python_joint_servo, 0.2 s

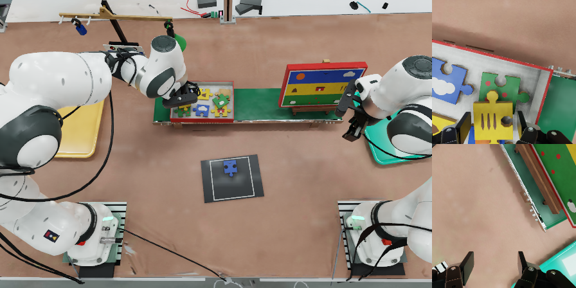R joints 55 -44 -34 -163 -28 121 -15, 291 -404 212, 0 0 -100, 86 -50 0, 61. L joints -29 18 -7 -122 3 142 130, 468 189 105, 0 -1 -100, -22 98 -1, 62. Camera -39 29 1042, 32 3 -95, -1 -100 -3
right.servo_j([0.957, -0.768, -0.589, -2.845, -0.492, 2.106, -0.259])
right.gripper.move(0.061)
left.servo_j([-0.503, 0.321, -0.116, -2.134, 0.048, 2.475, 2.273])
left.gripper.move(0.062)

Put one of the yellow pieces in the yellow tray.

left.servo_j([-0.508, 0.349, -0.112, -2.112, 0.058, 2.482, 2.259])
left.gripper.move(0.061)
